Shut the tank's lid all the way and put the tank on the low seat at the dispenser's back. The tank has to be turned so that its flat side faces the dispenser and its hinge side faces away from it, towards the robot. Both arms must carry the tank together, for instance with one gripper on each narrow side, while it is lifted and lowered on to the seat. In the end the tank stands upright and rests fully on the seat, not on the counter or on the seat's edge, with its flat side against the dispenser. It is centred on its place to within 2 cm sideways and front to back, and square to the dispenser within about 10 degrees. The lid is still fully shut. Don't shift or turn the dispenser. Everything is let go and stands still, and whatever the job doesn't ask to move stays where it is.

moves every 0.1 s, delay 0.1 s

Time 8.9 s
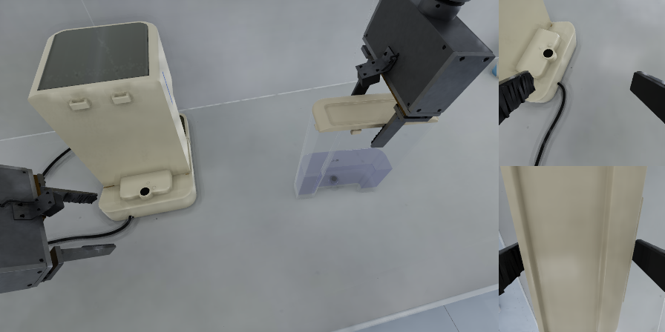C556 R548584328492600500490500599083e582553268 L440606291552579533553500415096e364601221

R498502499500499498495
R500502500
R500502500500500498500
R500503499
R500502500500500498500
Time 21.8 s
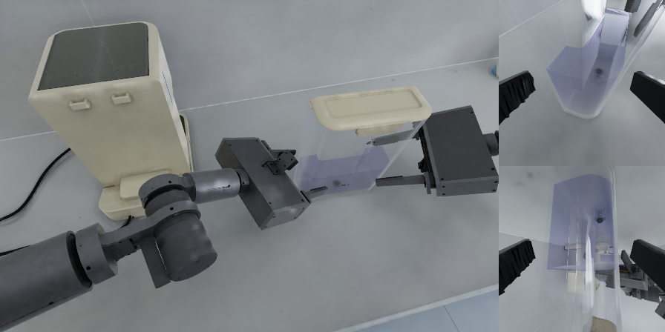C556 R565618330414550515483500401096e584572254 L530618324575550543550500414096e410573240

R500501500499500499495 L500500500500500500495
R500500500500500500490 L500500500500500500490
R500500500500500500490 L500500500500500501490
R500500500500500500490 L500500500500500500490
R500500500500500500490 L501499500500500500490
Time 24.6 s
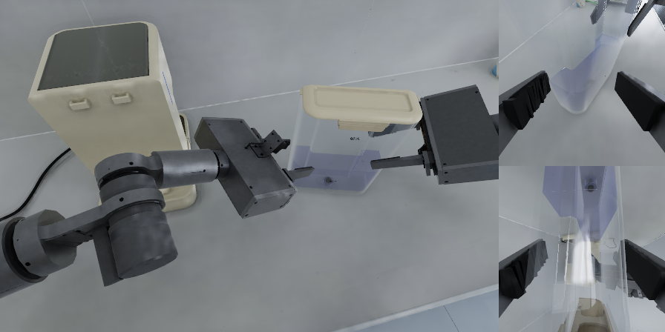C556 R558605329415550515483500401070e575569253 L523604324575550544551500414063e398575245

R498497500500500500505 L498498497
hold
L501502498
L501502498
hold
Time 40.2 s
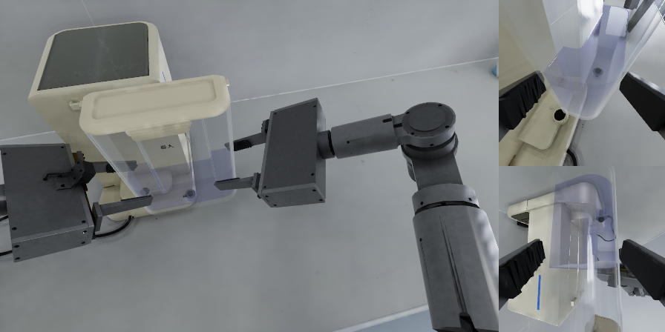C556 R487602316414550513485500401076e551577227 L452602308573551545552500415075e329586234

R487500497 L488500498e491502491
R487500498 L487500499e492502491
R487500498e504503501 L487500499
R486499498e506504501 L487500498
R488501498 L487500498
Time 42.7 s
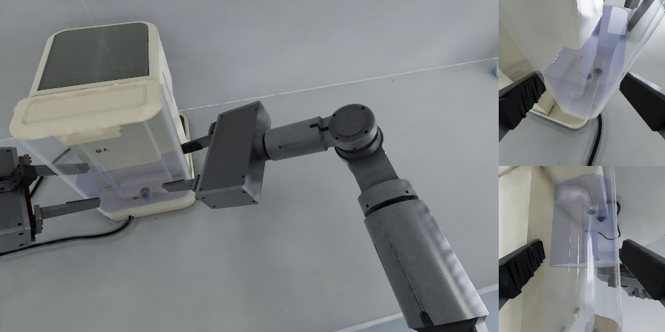C556 R465604317414550513485500401076e555578231 L431605309573551545553500415075e312582225

R498501500 L498501501
R498500500
R499501500e505501504 L499501500
R499502500e506502504 L500501500e503505496
R500503500 L500502500e503505496
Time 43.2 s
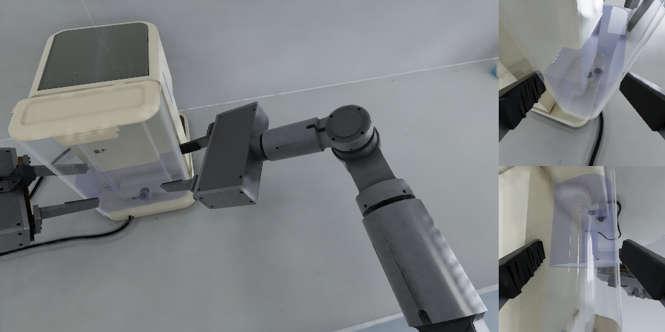C556 R464605317414550513485500401076e556578232 L430605309573551546553500415075e312582225

R500502500 L500502500
R499502500 L500502501
R499502500
R500502499 L500501500
R500502499 L500502500
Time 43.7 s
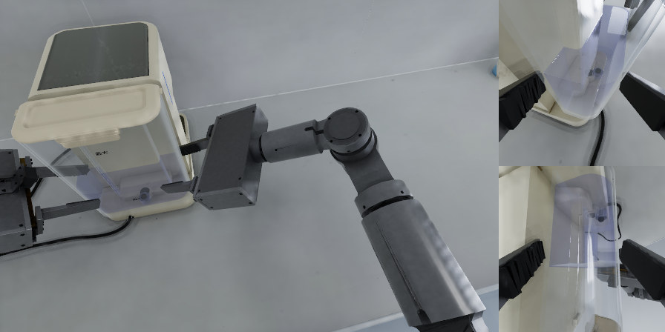C556 R464606317414550513485500401076e557579232 L430606309573551546553500415075e313583224

R499502500500499500514e505501504 L500501500500500499514
R499501500500499500506e505501504 L500500500500500499506
R501500500500500499495
hold
hold
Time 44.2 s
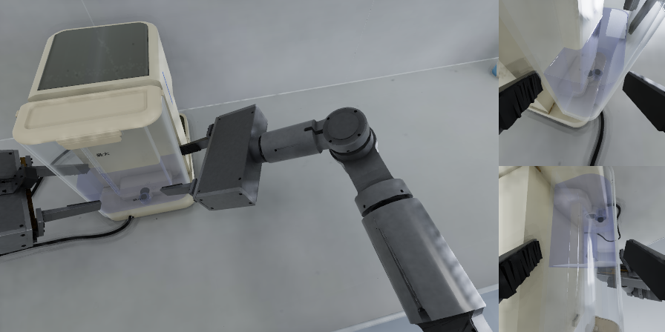C556 R464606317414550512486500401082e558579233 L430606309574550546553500415081e312583223

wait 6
R504500501 L496500499
R507500502 L493500498
R506501502 L494500499
R506501501500502500500 L495500499500498500500
R506500500500505500500 L494500498500496500500
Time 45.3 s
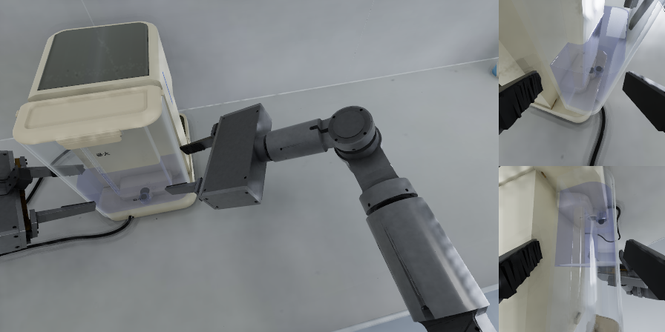C556 R467606318415550513485500401081e558580232 L427606309573550547554500416081e311584222

R504500500500505500500 L496501498500496500500
R502501499500507500500 L498501499500494500500
R501501499500511500500 L499500499499492500500
R498501499500511501500e499512480 L501500500499492500500
R496501501500510501500e501509485 L502500503500493500500
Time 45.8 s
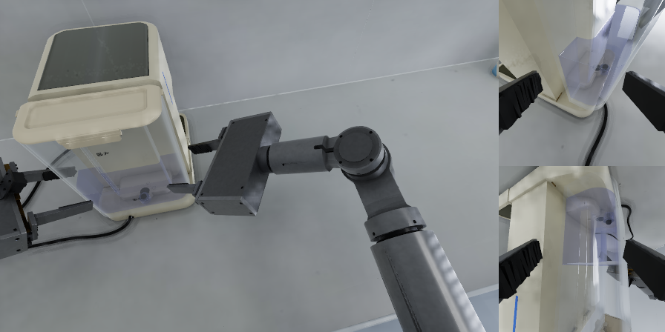C556 R468606318418550528468500405081e557584223 L425607309566551556565500424081e315589216

R497502501500508499500 L503500503500494499500
R497500500499506500500 L502500502500495499500e515512492
R498500501 L501500502
R499501502 L501500502
R500500503e508502507 L500500503
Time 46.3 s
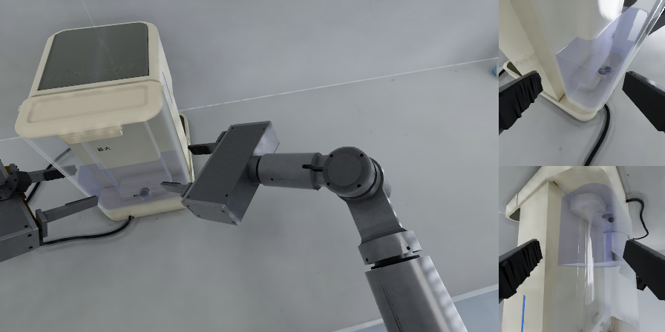C556 R467606319421550535459499409081e556587219 L426607310562550560570500428081e321594213

R500500503e509503508 L499500503
R500501503 L499499502
R500500502 L500499502
R500500502 L500500502
R500500503 L500500502
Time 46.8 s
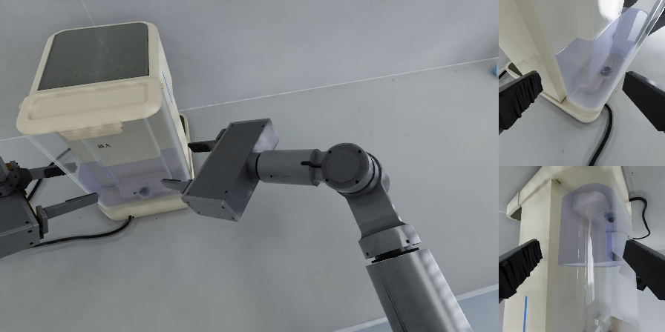C556 R467606320421550535459499409081e559587222 L426606311562550560570500428081e321593214

R500500503 L500500503
R499500502e507502506 L499500503
R499500502e508502506 L499500502
R501501503 L500500502
R500500503 L500500502
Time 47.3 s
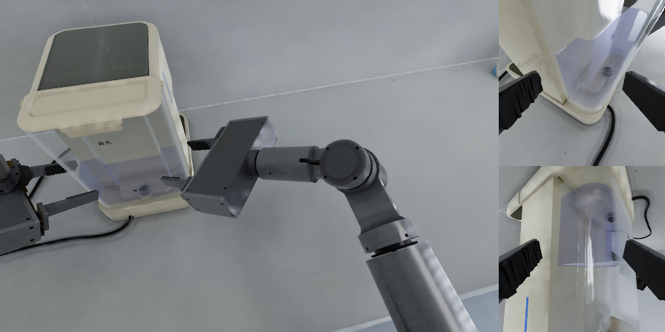C556 R466606322421550535459499409081e560587224 L425607313562550560570500428081e321593215

hold
hold
hold
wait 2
R504496498500500500514 L497495498500500500515
R507491496500500500514 L495491495500500500515
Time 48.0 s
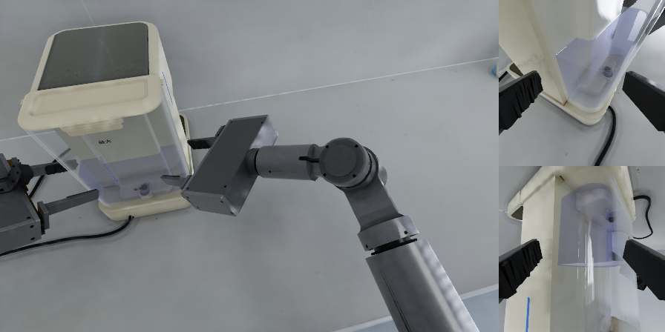C556 R467605322421550535460499409092e561587225 L425606312562550560570500428093e319592215

R508490497500498500500 L494490494500502500500
R508490498500496500500 L493490494500504500500
R509490500501496500500 L492489495500505500500
R508490499501497500500 L493490496500505500500
R508490499500496500500 L492490497500504500500
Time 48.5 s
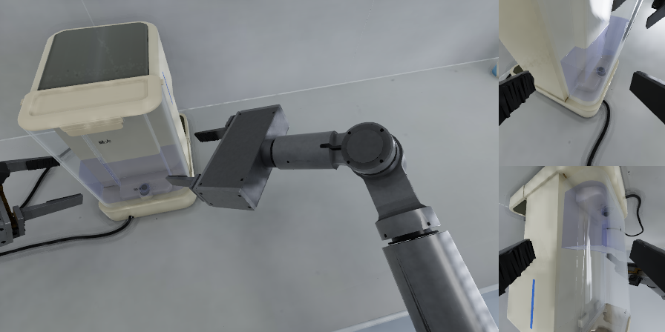C556 R471600320419550530465500406095e563587227 L422600309567550555564499423096e312587217

R509489500500495500500 L492489496500505500500
R509489501500496500500 L492489496500506501500
R508490500500496500500 L492490497500505501500e489490503
R508490500500496500500 L492490498501505500500e490491501
R508489501500496500500 L493489497500505499500
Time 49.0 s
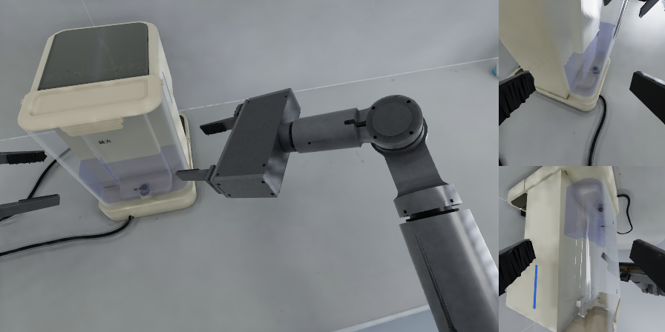C556 R476594320416550523474499404095e565585232 L418595307572550548555500417095e305580220

R508489501500495500500 L492489497500505500500
R508490501500495500500 L492490498501505500500
R505495501 L495494499
L499499500
L500500500
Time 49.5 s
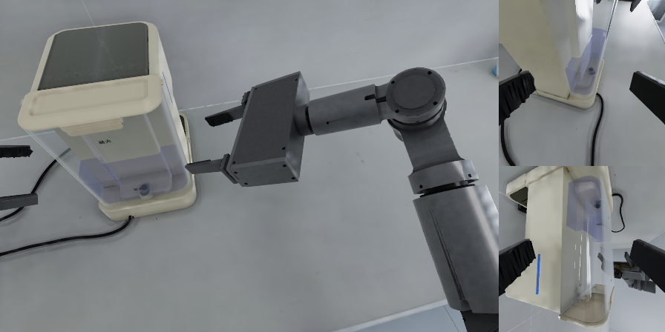C556 R479590320415550517479499402095e567583236 L415591306575550543550500413095e300575221

hold
hold
hold
hold
hold
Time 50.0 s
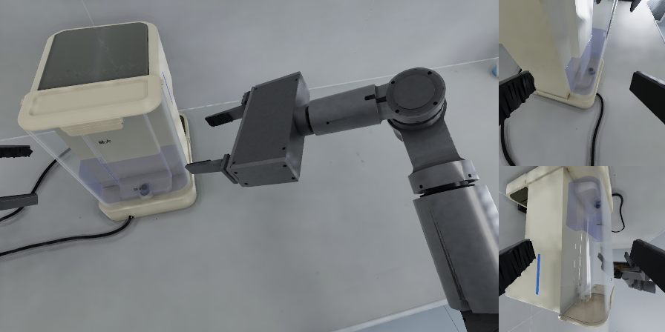C556 R479590320415550517480499402095e567583236 L415591306575550543550500413095e300575221

hold
hold
hold
hold
hold
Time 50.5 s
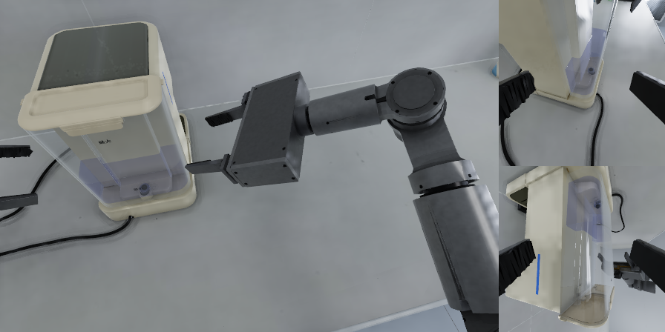C556 R479590320415550517480499402095e567583236 L415591306575550543550500413095e300575221

hold
hold
hold
hold
hold
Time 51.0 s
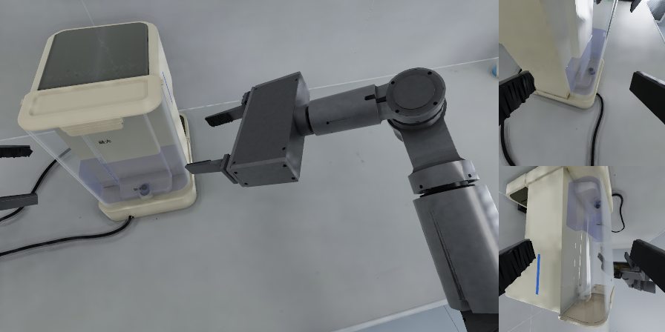C556 R479590320415550517480499402095e567583236 L415591306575550543550500413095e300575221

done
